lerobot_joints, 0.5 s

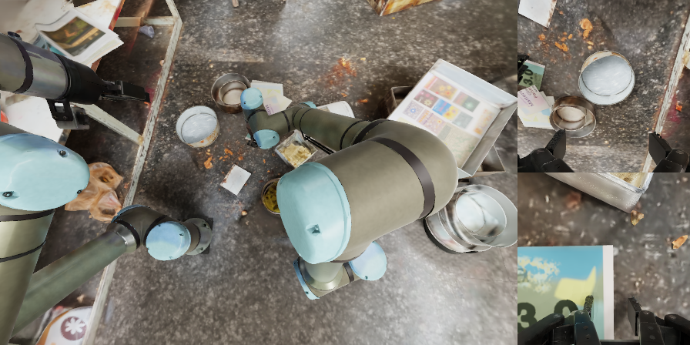R joints 115 -63 106 -134 -90 -42, 464 62 18, 0 0 -100, -93 37 0, 39. L joints 73 -127 112 -104 -83 -14, 373 366 428, 48 -1 -88, 1 100 -1, 88. Camera 79 -13 783, 28 7 -96, 7 -100 -5
{"right_j1.pos": 115.4, "right_j2.pos": -63.1, "right_j3.pos": 106.3, "right_j4.pos": -133.8, "right_j5.pos": -90.4, "right_j6.pos": -42.4, "right_grip.pos": 45, "left_j1.pos": 72.8, "left_j2.pos": -126.8, "left_j3.pos": 111.9, "left_j4.pos": -103.8, "left_j5.pos": -83.0, "left_j6.pos": -13.9, "left_grip.pos": 100}

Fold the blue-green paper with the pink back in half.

{"right_j1.pos": 115.4, "right_j2.pos": -62.8, "right_j3.pos": 106.3, "right_j4.pos": -134.2, "right_j5.pos": -90.4, "right_j6.pos": -42.4, "right_grip.pos": 41, "left_j1.pos": 72.8, "left_j2.pos": -126.8, "left_j3.pos": 111.9, "left_j4.pos": -103.8, "left_j5.pos": -83.0, "left_j6.pos": -13.9, "left_grip.pos": 100}
